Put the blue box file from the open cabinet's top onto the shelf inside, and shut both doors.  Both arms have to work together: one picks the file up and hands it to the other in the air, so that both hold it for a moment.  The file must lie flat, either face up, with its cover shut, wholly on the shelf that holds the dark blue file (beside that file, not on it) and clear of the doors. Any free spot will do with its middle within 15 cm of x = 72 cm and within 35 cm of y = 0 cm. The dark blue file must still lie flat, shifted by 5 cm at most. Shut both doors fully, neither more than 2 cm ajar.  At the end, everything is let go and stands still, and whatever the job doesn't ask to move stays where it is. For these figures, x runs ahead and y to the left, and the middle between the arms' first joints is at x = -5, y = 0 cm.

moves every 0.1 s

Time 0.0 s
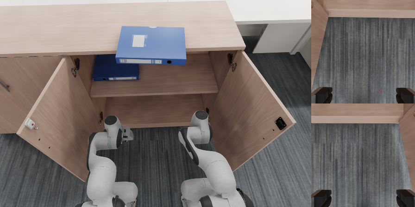C556 R565807385500600500600500506078e572722269 L442809378501600499600499505078e447723262

R497495500501501504500 L503488501502498497500
R494491499501502507500 L505476502505496493500
R491483499502502512500 L509457502508493489500
R488480498502502515500 L511449501509492486500
R487478499502503517500 L513445502510491485500
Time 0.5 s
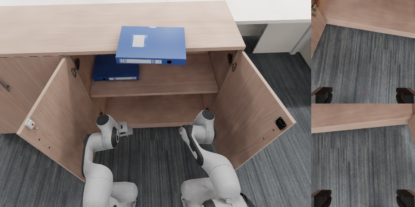C556 R561800385482598504598518502078e575724265 L445791379517598512597481515078e446727254

R487479498502503516500 L512447503510491485500
R487479498502503515500 L512448503510491486500
R487479498502503516500 L512448503510491486500
R488479498502503516500 L512447503510491486500
R488479499502503516500 L512448503510491485500
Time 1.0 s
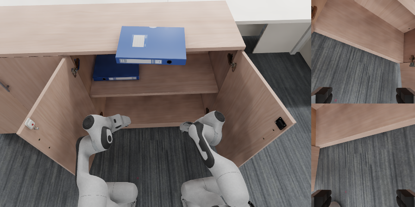C556 R555789384455589510589545497078e581728260 L451763381538586535585453525078e444734244

R487479498502503516500 L512447504510491485500
R487479498502503516500 L512447504510491486500
R488479498502503516500 L512447504510492486500
R488479498503503515500 L512447504510491486500
R487479499503503516500 L512447504510491486500
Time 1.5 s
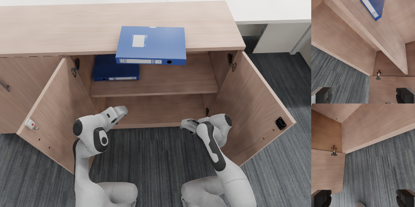C556 R549777384433572517573568495078e587732255 L456735382551565556564428526078e443738240

R487480499503504516500 L513447504510491486500
R487480499502504516500 L512447504510491486500
R488479499502503515500 L512447504510491486500
R488479498502503516500 L512447504510491486500
R488480499503504516500 L512446504510491486500
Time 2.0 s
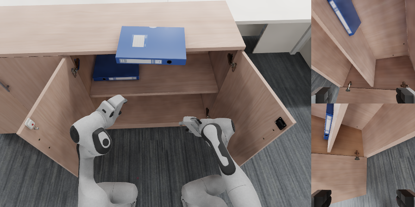C556 R542766383417550525550586494078e593737251 L462706384553539575538410520078e444738239

R487480499503504516500 L511447505510491486500
R487479499503503515500 L511446506510491486500
R488479499502503515500e509508496 L511446506511490486500
R488479499502504516500e508508496 L512445506511490486500
R488480498503504516500 L513445511509491487500
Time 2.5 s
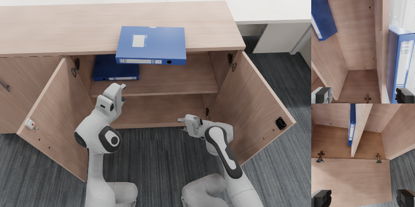C556 R536755383408523532523597496078e598742248 L467678385546511588511401506078e448735243

R488480499503504516500 L514445516508492488500
R489481499502503514500 L513453524506495492500
R490483500502503512500 L514462527503497496500
R492487500502502509500 L511476525
R494491500502502507500 L508481520
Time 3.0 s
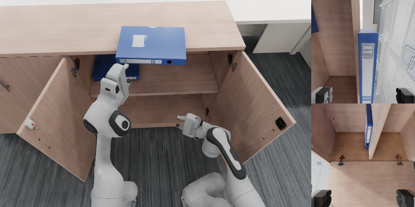C556 R532746383407502537502600499078e604745248 L474659396540500591500400500078e453726256

R497496499501501503500 L505492509
L501497503
hold
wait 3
L504500512
L509499524
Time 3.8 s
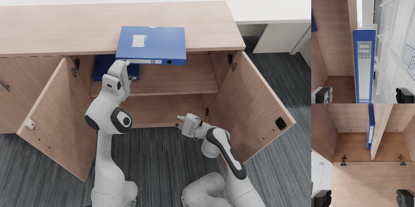C556 R531746382407500538500600500078e604746248 L475657400541501591501400501078e454724260

L515498538501500499500
L516497542
L513497532
L510497523
L507497514
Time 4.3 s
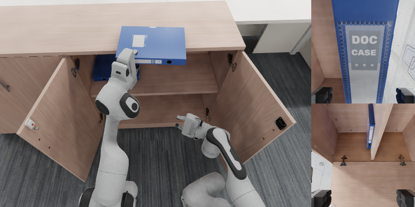C556 R531746382407500538500600500078e604746248 L482657416541500591500400500078e454719274

L506499512
L502499507500500500460
L501499503500500500460
L500498500500500500460
L500500500500500500460
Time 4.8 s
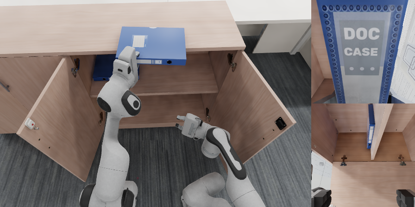C556 R531746382407500538500600500078e604746248 L483657418541500591500400500036e454718276

L500499500500500499465
L501499500500500499465
L501499500500500500465
hold
hold
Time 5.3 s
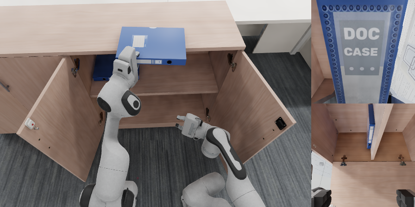C556 R531746382407500538500600500078e604746248 L483657418541500591500400501036e455718276

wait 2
L500493498
L500486495
L506479484
L512478474501499499490
L522487460501498499490
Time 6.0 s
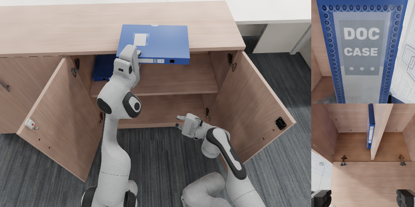C556 R531746382407500538500600500078e604746248 L486649410540499591499400500036e457720273

L527497453500497500490
L529503450499496500490
L528501450500496500490
R508499500500504500500 L528504453501497500490
R517498500500507500500 L530509455500497500490
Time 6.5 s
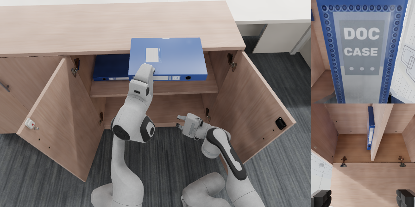C556 R533745383409500541500600500078e603747246 L502650384536500593500400500036e467730255

R528496498500512500500 L530522463500497499490
R534496497500515500500 L530532470
R536495498500516500500 L525546486
R535495497500515500500 L520551496501499499490
R535494499500515500500e470517479 L518552508
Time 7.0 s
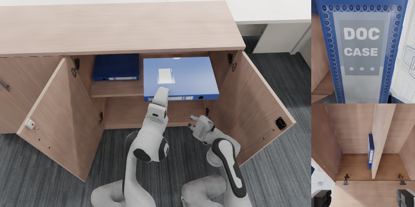C556 R551743382423500564500600500078e593758234 L516671375533501594500400501036e473741243

R535493499500516500500e467514482 L518550513
R533487502499516500500 L518545523
R530480506499515500500 L516542529
R523468512500513500500 L516535539
R518462517500512500500 L516531543
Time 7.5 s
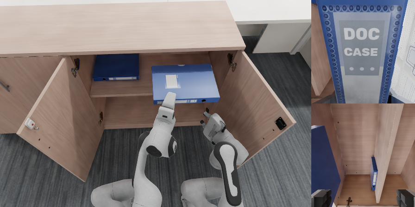C556 R567732384443500582500600500078e580758231 L525695389533501594500400501036e473738248

R511458521499511500500 L516527546
R508457521500509500500 L515525547
R506462519500508500500 L514521543
R507466517500507501500 L513518538
R505475512500505501500 L510512528
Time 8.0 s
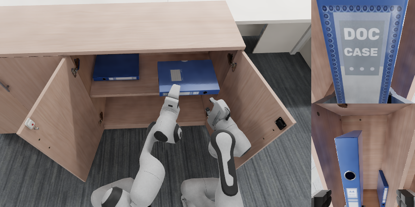C556 R572713392456499590500600500078e574745239 L533708411533501594499400501036e473725270

R503481509500504500500 L508509520
R502492505 L504503509
R500498503 L502499502
L500497499
L499497499
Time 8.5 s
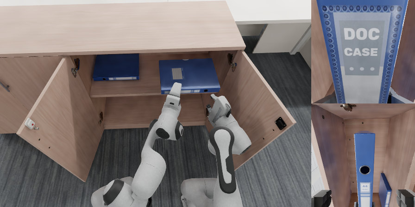C556 R572710394459500591500600500078e573743241 L534710415533500594499400500036e474723275

L499498499
L499498499
L499498499
L499498499
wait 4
R496500509
R492500518
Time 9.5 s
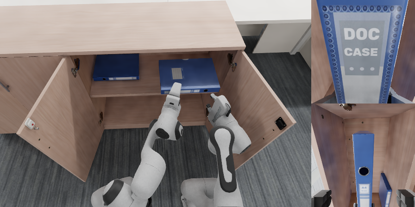C556 R571710396458500591500600500078e574741243 L534709414533500594499400500036e474723275

R486500531
R483499536500500499500
R485498532
R489498526
R492498517
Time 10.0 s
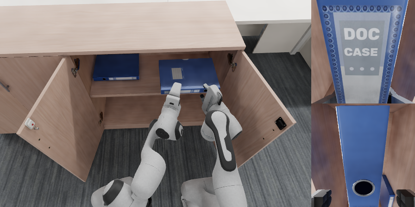C556 R565710411458500591501600500078e577730256 L534709414533500594499400500036e474723275

R492499515
R494499511
R496499509
R498500503500500500460
R499500501500500500460
